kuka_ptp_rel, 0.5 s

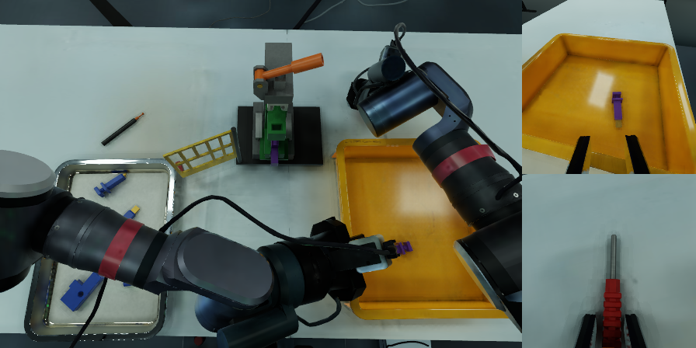R joints -51 -22 20 -56 -4 49 -44, 510 -242 17, 53 -14 -84, -26 -97 0, 25. L joints -61 30 -98 -109 -28 36 18, 156 -156 116, 22 -84 -50, -97 -26 0, 31. Camera 139 14 612, 29 0 -96, 1 -100 1

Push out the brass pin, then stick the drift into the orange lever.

R: PTP_REL {A1 6.38, A2 1.76, A3 0.37, A4 -4.36, A5 15.10, A6 -6.45, A7 10.32}
R: GRIP(0.0)
L: GRIP(32.1)
